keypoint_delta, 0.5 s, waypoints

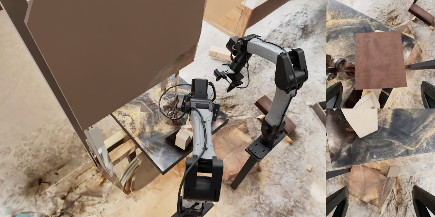R 293 895 790, -38 90 -21, -52 -2 85, 79. L 155 820 593, 20 80 57, 94 0 -34, 97. Camera 1015, 0 81 59, 100 0 0

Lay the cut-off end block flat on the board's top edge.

R500500499502501497497501505 L500499499502499501493498502
